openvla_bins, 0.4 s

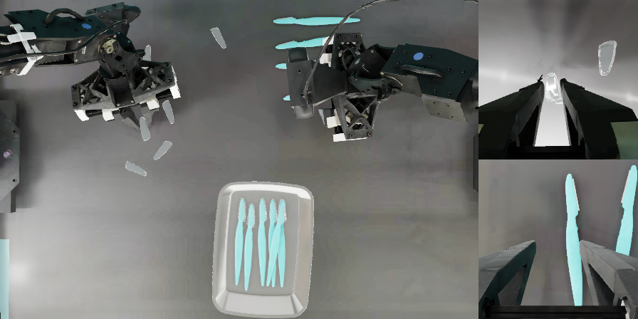R 133 -100 820, -32 5 95, -11 -99 1, 31. L -160 -65 846, 9 41 91, 97 -24 1, 12. Camera 870, -2 -1 -100

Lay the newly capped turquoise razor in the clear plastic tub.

130 122 131 127 127 117 122 133 129 128 127 127 115 0
